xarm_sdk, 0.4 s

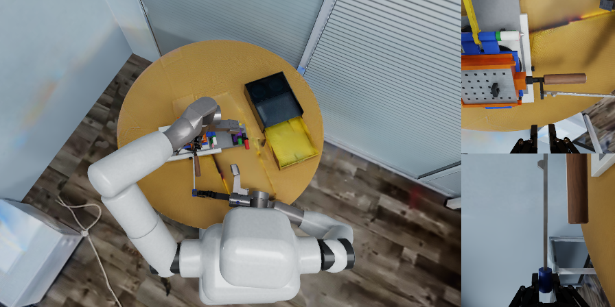R 228 187 143, 16 99 1, 0 1 -100, 18. L 403 185 238, -4 25 -97, -99 -16 0, 14. Camera 38 52 1227, 31 -1 -95, -2 -100 0
right.set_servo_cartesian([228.4, 186.8, 142.6, -89.5, 0.0, -9.2])
right.set_gripper_position(216)
left.set_servo_cartesian([403.0, 185.2, 238.4, -179.9, 14.5, -80.7])
left.set_gripper_position(169)

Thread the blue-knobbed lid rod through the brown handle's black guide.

right.set_servo_cartesian([231.7, 183.5, 141.9, -89.6, 0.0, -7.8])
right.set_gripper_position(0)
left.set_servo_cartesian([402.9, 185.2, 238.4, -179.9, 14.5, -80.7])
left.set_gripper_position(172)
